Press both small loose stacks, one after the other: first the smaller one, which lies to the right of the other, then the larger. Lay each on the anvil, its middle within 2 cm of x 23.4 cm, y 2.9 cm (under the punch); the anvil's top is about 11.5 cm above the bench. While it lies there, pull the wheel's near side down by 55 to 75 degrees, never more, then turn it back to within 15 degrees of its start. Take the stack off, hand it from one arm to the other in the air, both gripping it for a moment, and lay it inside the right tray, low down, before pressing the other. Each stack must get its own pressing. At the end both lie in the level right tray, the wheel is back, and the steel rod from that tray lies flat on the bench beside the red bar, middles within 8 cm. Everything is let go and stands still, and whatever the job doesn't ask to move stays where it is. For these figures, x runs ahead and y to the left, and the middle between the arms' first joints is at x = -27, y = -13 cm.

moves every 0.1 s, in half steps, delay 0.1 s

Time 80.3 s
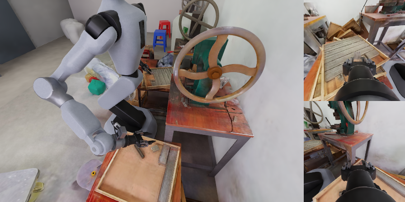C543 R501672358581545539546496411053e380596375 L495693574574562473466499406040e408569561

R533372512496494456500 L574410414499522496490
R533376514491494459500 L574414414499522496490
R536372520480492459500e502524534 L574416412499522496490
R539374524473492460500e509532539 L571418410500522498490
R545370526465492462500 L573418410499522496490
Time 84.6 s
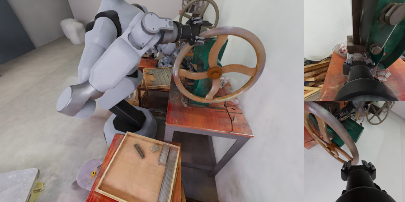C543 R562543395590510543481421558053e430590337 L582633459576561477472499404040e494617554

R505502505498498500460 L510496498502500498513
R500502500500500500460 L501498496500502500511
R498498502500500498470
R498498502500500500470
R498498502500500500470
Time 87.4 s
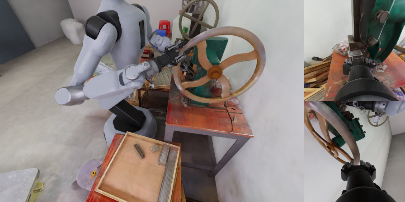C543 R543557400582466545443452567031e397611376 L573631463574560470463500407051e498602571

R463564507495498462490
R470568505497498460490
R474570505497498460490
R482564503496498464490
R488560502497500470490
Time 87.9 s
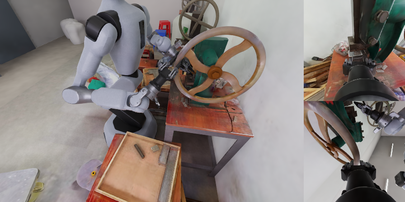C543 R534574401562439550429484568030e398617388 L573631463574560470463500407051e498602571

R494544501498500480490
R498530500498500488490e522512498
R500518500e511502492
R502510502
R502508502
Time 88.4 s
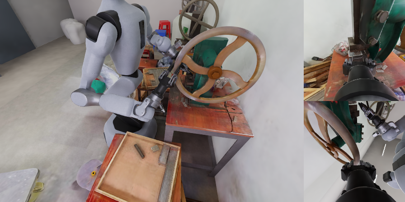C543 R533579401554433551427493568030e403621390 L573631463574560470463500407051e498602571

R502508502
R502508502
R502508502
R502506502
R502506502
R502506500
R502504500
R502504502
R502504502
R502504500
R502504500
R502504502
R502504502
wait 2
R502496500501500506490
R504490499502500510490
R508468501504500520490
R514450498505500530490
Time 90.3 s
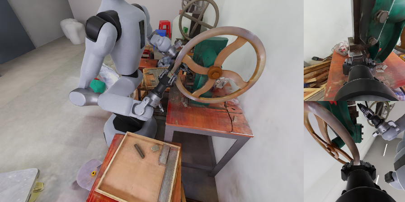C543 R534578401557435550428489568031e402620389 L573631463574560470463500407051e498602571

R500500500500500500490
R500500500500500500490
R498502502
R498504502
R498504502
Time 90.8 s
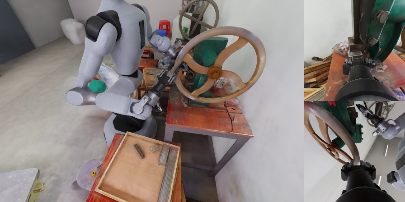C543 R533578401559436550428487568031e399618388 L573631463574560470463500407051e498602571

R498504502
R498500502501500504490
R500494502
R502482502502500512490
R506472501503500516490
R510458500504500522490
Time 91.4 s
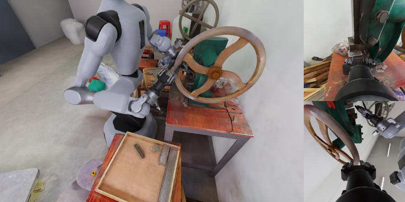C543 R534576401564440549429480568031e396615386 L573631463574560470463500407051e498602571

R516450499505500528490
R522442500506500531490
R524442500504500534490
R528444497502500534490
R530448497502500534490
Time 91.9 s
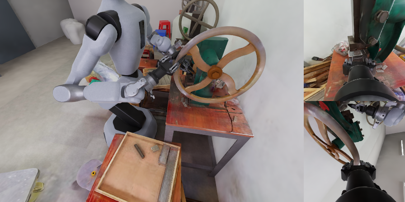C543 R539564400577456546437458565031e391609380 L573631463574560470463500407051e498602571

R536450496504502534490
R538452497504502532490
R540456497502500532490e557480410
R542460495502500534490e566458391
R544464494500500535490
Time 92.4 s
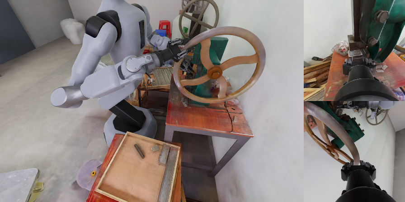C543 R548552399588480544454436561031e401605363 L573631463574560470463500407051e498602571

R546466494500500533490
R542474495501500526490
R532482496502500520490e546424429
R524486498501500516490e533434447
R516492499500500510490
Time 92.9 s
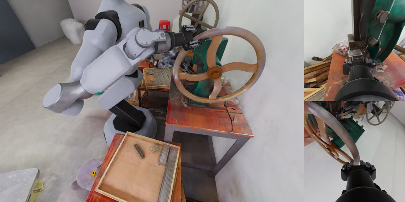C543 R558546397590501544472424559031e417589339 L573631463574560470463500407051e498602571

R513494502499500508490
R513494502501500508490
R511494502501500508490
R511494502501498508490
R506496501501498506490
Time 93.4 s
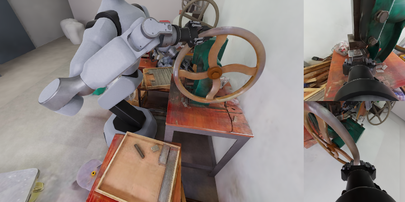C543 R562545396590508543479422559031e422580333 L573631463574560470463500407051e498602571

R505496503501500506490
R507496503501500506490
R502498502501498504526
R498498502500498502526
R496498503500500500522
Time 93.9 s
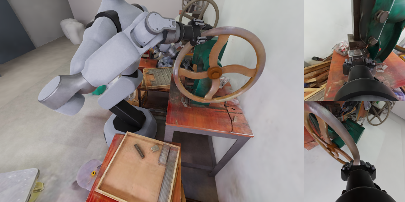C543 R563545396589512544482421558041e425577331 L573631463574560470463500407051e498602571

R498494502502500498507
R498492502
R498490502
R498492502
R498496502
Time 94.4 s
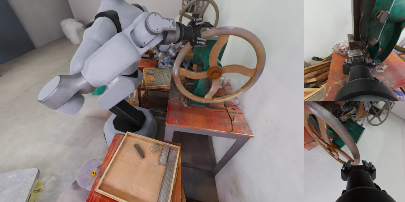C543 R563545396589512544482421558055e425577331 L573631463574560470463500407051e498602570

hold
hold
hold
R488498492 L519506491500492502500
R474496482 L537510481500486502500
R470496479 L545512478500488500500e544526449
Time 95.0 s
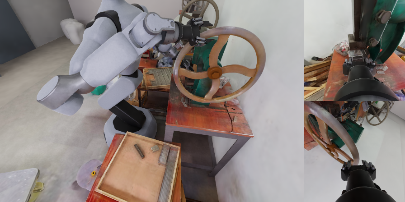C543 R562544395589511544481420558055e423578332 L576631462575560473466499406051e499605567

R470496479498502498500 L544512482502490500500e551506465
R469496477 L540508487502494500500
R468496479 L534508488
R470494479 L520506496502500500460
R472494479 L508502501502500500460e530480507
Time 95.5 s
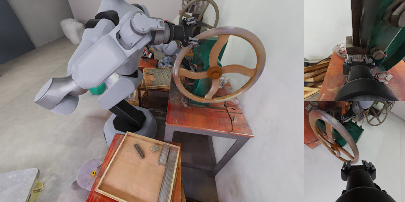C543 R554542390589511543481421558055e416582336 L585633458576560478472499404046e507609559

R483496487e483506509 L502500500500500500461e526478510
R495498495e488494500 L504502501502500498461
L502502502502500500461
hold
hold
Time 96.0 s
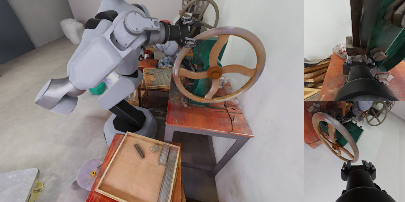C543 R551542388590511543481421558055e413585339 L585633458576560478472500404040e510606560

hold
hold
R481524497506504511500 L485494509500508500490
R464548492514506522500 L467486518500518500490
R445572490522508531500 L447488520500536498490
R432590486525510540500 L435492514501548496490e483354621
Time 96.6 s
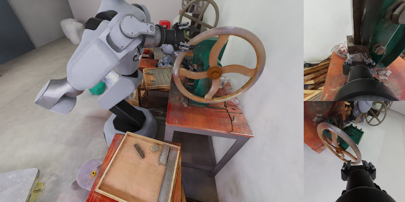C543 R545549387589518542493415553055e409587342 L581633460573561469462500408040e509599568

R431596490528512542505e434520552 L426506497506550491490e489376585
R433598492528512542505 L417516468506552487490
R437606501528512544506 L407528456506552489490
R442606506528512544500 L411528457506550489490
R446608516528510544500 L411528455506550491490
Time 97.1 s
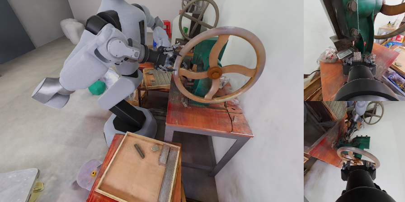C543 R526578387580544541536410525062e393591355 L559636453555555438421511439040e506575585

R451612519528512542500 L415528456506550489490
R457616532528510542500 L417526456506552487490
R460616540530510541500e461458507 L419526458506550487490
R465616545528510542505e470450491 L421522455506550487490
R470620548526508542505 L418520452504550489490
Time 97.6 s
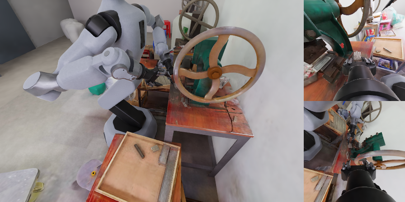C543 R515604394566558547566425500063e384588361 L539643444530555422405523479040e507573585

R480614556525506538500 L420518451504550489490
R482614560525508536500 L422520451504550487490e512544474
R489610565522506535500 L438514458502542489490e510544474
R494608570522506533500 L451508466501532492490
R496588558517504525500 L478500480499516494490
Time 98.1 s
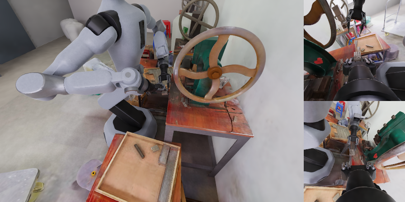C543 R512634411548566557587455479067e388582352 L520649433499558418409533524040e510581580

R496570547512502522500 L492496489
R502538524506502511500 L499496496
R501512508 L497494494
L497494494
L497494494
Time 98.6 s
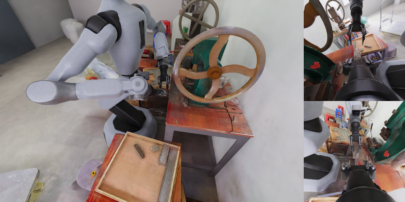C543 R511643417543568560590465475067e395586349 L519649432498557418409534526040e511583579

L497494496
L498496498
hold
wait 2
R507510515500500500494
R514520532500500500494
